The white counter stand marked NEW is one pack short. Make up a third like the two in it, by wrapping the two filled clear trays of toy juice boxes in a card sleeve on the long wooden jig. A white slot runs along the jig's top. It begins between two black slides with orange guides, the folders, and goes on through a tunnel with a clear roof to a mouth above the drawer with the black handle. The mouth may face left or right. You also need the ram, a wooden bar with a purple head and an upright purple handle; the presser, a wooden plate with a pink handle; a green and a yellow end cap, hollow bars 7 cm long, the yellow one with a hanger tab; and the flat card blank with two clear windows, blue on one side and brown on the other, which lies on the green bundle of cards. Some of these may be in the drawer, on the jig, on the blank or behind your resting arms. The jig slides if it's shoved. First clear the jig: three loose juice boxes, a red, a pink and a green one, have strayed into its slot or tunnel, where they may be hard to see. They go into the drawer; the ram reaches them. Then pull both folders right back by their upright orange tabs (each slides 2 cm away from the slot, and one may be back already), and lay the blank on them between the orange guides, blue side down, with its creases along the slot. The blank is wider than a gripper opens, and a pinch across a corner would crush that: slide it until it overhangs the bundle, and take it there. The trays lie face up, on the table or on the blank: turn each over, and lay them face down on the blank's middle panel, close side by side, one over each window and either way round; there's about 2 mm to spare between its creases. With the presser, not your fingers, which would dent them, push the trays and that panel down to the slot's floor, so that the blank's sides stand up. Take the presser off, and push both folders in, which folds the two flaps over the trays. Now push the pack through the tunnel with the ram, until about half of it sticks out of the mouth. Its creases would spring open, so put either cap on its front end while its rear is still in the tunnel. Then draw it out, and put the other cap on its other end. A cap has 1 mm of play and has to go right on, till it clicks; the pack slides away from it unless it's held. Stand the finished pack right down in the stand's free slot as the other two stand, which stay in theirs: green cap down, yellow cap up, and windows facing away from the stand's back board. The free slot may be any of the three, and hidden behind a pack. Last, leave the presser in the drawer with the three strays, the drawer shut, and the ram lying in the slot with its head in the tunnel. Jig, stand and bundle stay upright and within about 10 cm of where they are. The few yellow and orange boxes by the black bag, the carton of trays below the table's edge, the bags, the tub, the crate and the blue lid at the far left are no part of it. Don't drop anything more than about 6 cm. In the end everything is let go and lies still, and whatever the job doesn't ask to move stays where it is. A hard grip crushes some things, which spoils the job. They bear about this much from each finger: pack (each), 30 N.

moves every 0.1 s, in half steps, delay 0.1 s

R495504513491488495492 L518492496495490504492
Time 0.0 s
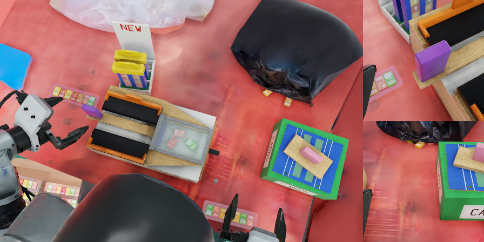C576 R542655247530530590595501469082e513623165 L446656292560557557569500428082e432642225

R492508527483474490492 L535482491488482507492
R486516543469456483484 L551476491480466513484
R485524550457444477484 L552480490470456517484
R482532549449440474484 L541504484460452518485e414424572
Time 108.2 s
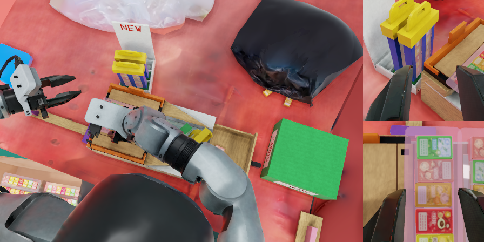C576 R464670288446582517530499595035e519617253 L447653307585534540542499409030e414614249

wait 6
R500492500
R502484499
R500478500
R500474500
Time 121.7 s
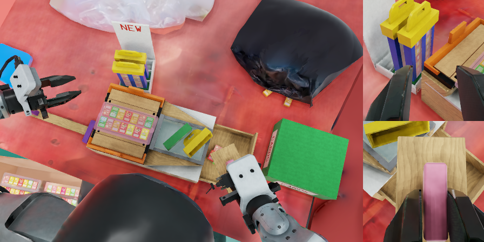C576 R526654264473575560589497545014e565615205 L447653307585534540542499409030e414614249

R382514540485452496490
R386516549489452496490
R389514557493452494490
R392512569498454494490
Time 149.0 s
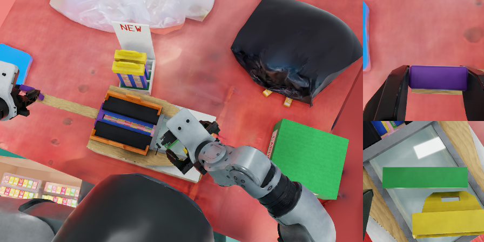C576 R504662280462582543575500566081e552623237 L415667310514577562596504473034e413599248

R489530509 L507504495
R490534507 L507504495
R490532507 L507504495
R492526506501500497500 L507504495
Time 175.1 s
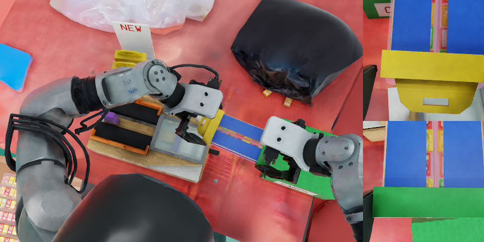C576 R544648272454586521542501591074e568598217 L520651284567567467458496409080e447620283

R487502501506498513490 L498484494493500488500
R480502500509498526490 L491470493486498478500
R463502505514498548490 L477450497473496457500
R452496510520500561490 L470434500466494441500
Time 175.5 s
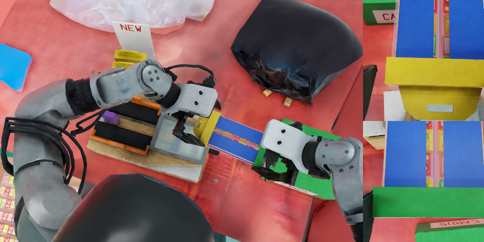C576 R542650271445581522541503591074e568601216 L519650283572559463459494409080e444621281

R441492515523502568490 L464424507463492431500
R435486517527502571490 L464414511466490427500
R428480520527502571490 L460412513469486428500
R426478521527502571490 L456412515469484428500
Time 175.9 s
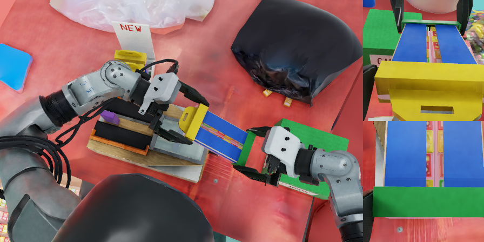C576 R531651273419550530540510591074e567611215 L512640283589520459461487409080e434626273

R436476519522502560490 L460424513474486439500e482538453
R450478515517502549490 L466436513480488450500e492534462
R474484509509502526490 L478462510490492472500
R488490503506502513490 L489480505497496488500
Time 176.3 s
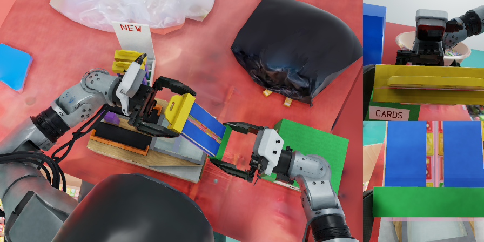C576 R519648276407514535536512592074e563622217 L505628285592481467464486408080e431632266

R497494499 L496494500
R497494499
R497496499
R497496497
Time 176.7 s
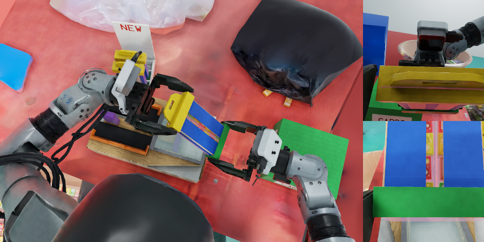C576 R520648276407514535537512592074e562623217 L505627285592480467464487408080e430632265

R497496499
R497496499
hold
hold
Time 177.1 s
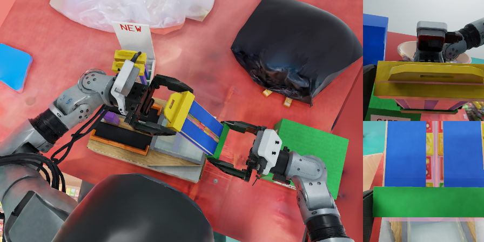C576 R519647276407512535537512592074e562623217 L505627285592480467464486408080e430632265

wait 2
L496500502503502507500
L493500503508504514500
L496500502507504512500
hold
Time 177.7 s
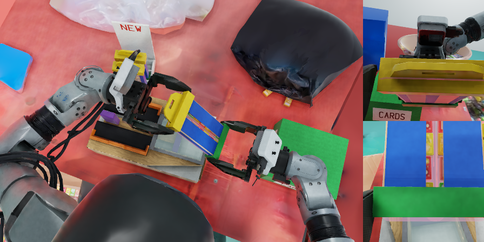C576 R519647276407512535537512592074e562623217 L504627285593485466464487408080e429630266

L502500499500502500492
L500500500500500500492
L500500500500500500484
L500500500500500500484
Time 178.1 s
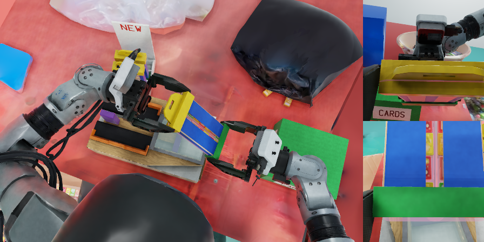C576 R519647276407512535537512592074e562623217 L504627285593486465463487408074e429630266

L500502500500500500492
L500500500500500500492
L500500500500500500492
hold
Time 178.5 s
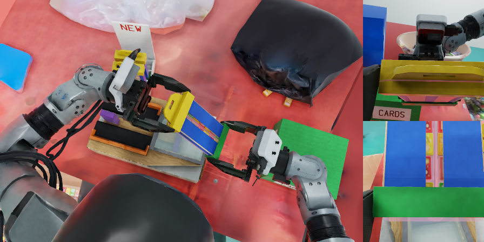C576 R519647276407512535537512592074e562623217 L504627285593486465463487408074e429630266

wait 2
R500502500500500500514
R500502500500500500509
R500502500500500500506
hold
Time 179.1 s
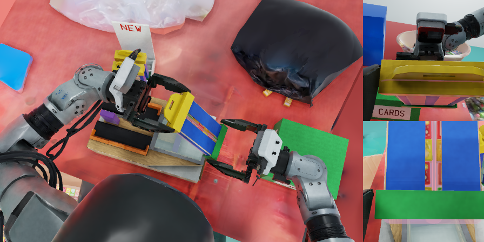C576 R519647276407512536537512592081e562623217 L504627285593487465463487408074e429630266

hold
hold
R517500493
R535496485
R562494473501518493500
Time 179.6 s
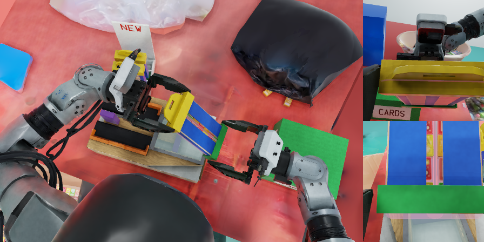C576 R521647275407512535536512592081e563622215 L504627285593487465463487408074e429630266

R580496463503536488500
R580494454505550482500 L487506515498492505490
R576490458511558480500 L474514526495484509490
R560488467512552482500 L478526551492462521490
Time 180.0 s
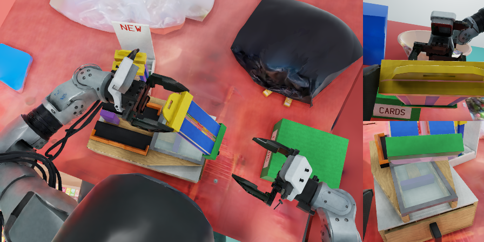C576 R537649266423523560563508578081e565615202 L502629287594489469467485407074e427629265

R546486476513542484500 L490532568489444529490
R524488490509522490500 L497536573487436534490
R510492498504508494500 L497536573487434534490
R501496502 L498538575485434537490
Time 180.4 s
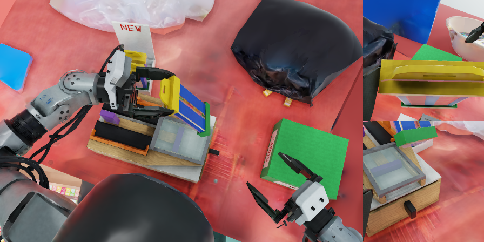C576 R543648263437524573576501565081e565609193 L500635297600504500502475403074e424626263

L497538573485434537490
L495542574484434538490e514510511
R503502497 L494544572484434538490e526520519
L492546571484434538490
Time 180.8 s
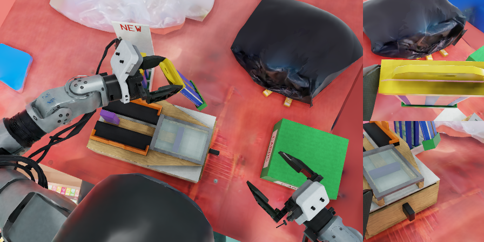C576 R543647263437524574576500565081e566609193 L500642313585530543551472419074e425626265

L488550568483434540490
L487558565481434541490
L485560565480434544490
L483562566480434544490
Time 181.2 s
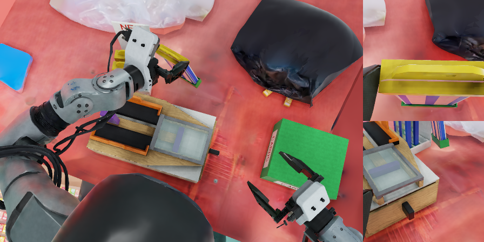C576 R543647263437524574576500565081e566608193 L499649326553550568584480449074e437630272

L479560566481432546490
L476552556484442539490
L477540547488452533490
L479522531497472523490
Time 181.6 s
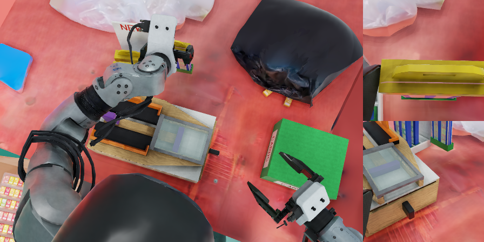C576 R543647263437525574576500565081e566608193 L498658335516566573598494484074e451632278

L486506517502488514490
L491496508506498508490
L501492506506500504490
L501490506506500504490
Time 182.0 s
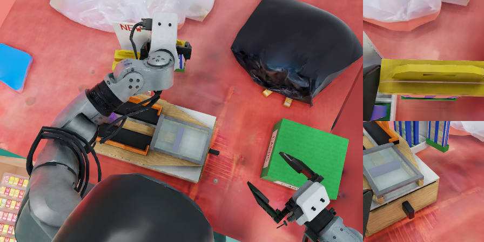C576 R543647263437525574576500565081e566608193 L496660336509568573599498489074e454632279

L501490506506500504490
L502492504
L501496502
hold
